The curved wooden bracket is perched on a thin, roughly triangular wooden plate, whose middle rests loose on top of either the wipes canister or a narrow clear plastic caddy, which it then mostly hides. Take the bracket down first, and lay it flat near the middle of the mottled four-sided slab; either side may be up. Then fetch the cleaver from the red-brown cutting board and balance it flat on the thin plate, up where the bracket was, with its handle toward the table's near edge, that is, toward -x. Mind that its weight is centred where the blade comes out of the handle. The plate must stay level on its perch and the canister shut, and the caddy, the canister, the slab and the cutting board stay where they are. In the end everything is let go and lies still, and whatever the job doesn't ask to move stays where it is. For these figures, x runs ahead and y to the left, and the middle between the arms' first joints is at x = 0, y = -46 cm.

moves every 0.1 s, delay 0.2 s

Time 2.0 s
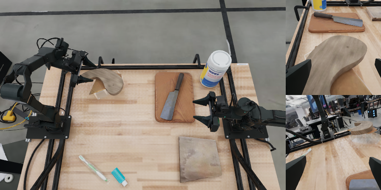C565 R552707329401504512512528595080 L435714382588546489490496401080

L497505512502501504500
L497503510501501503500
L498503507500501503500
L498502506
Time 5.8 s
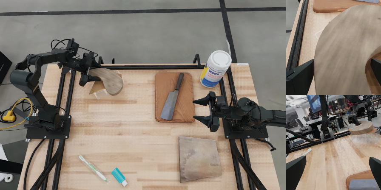C565 R552707329401504512512528595080 L440731390583555492491499400069

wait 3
R500502502500498498500 L500496499
R499503504500496496500 L500492500
R498506507500491492500 L504485498
R497508511500487489500 L507479496
R497509512500485488500 L517481488
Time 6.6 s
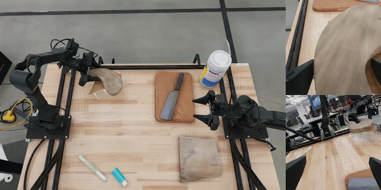C565 R552708331401508509511529595080 L440730390583556491491498400069

R497509511500485487500 L524486480
R498507508500491491500 L519493483
R499505506500492493492 L519497484
R499507508501492492492 L523500481
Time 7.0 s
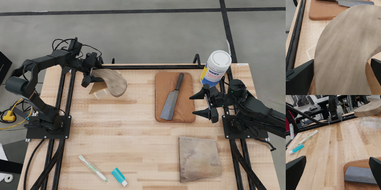C565 R551712335404526489496528596080 L448724383583556491491498400069

R498505509502490492494 L529500476
R499505505501493494500 L519499485
R499504506501494494487 L518499485
R499506508502492493488 L523500481
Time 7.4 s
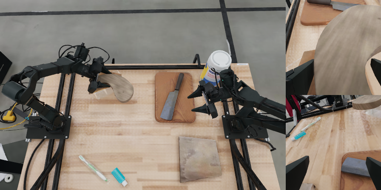C565 R551714338408535480490528596072 L456725376582556491491498400069

R498506510503490492492 L529500475500501500490
R499504506502493495500 L519499484
R499505506501494494488 L519499485
R498506508502492493488 L524500481
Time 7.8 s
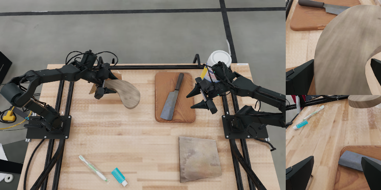C565 R550716341415545471482527595059 L465726368582557491490498401069

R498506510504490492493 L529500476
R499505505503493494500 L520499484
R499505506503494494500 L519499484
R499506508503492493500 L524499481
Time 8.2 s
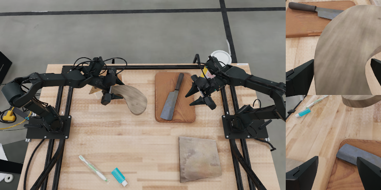C565 R550718344424553464474526593048 L474727360582557491490498401069

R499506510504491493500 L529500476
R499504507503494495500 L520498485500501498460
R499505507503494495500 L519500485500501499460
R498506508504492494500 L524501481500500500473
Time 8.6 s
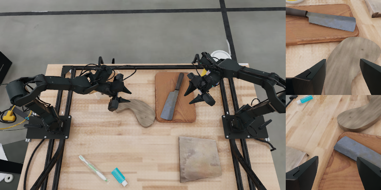C565 R550720347433561459466524591048 L483728352582556490489499401028

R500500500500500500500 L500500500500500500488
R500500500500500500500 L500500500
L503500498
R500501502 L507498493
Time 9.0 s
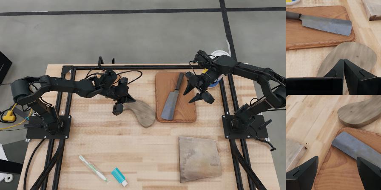C565 R549721349436564458465525590048 L485729351582557491489499401000

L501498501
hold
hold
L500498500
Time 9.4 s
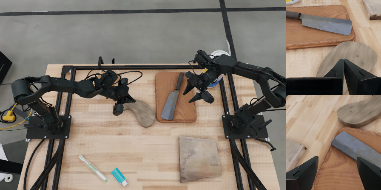C565 R550722349438565457462524590048 L487729349582557490490498401000

L500498500
R493502500501502499500 L496498497500501502514
R486504501502505497500 L492499493501501505506
R475508502504509495500 L485498488501501509511
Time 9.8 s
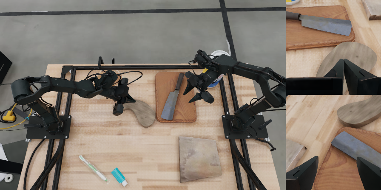C565 R549722349438565457463524590048 L486728349581557490489498401002

R468510503505512494500 L479499485502501512506
R472508502504510495500 L482499487502501510506
R472508503504510495531 L481498486502501510513
R468509504505511494531 L478498484502501512512
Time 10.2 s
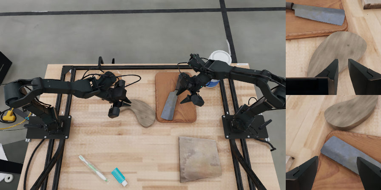C565 R538725349438572470478521595048 L479728343572568490487499401012

R468509503504511494520 L478498484501501512507
R468509503503511493500 L478498484502501513513
R467511503504512492500 L477497483502501513512
R469510503504511493500 L478497484502501512508
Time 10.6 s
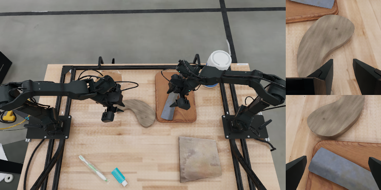C565 R527730350442579483493516598078 L471727337560579490486499401028

R469509504503512493500 L478498484502501512513
R467510504503512493500 L477497483502501512512
R468509503503511493500 L478499484502501512507
R468509502502511493500 L478498484502501512500
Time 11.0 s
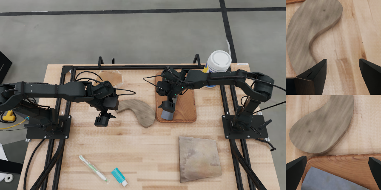C565 R513734351449586497510510599079 L462726330545589492484500401046

R467509503502512492500 L477498483502501513500
R469509503501511492500 L478498484502501512500
R472509503501510493500 L481498487502501510500
R475508502501509494500 L484498489502501509500
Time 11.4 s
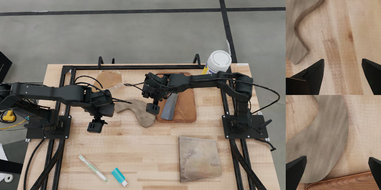C565 R501738352459591506527505596079 L453725324529595494482499402047

R478506502501508495500 L486498490502501508500
R483505502500507496500 L489499492501500506500
R487503502500505497500 L492499494501500504500
R489503501500504498500 L494499496500500503500
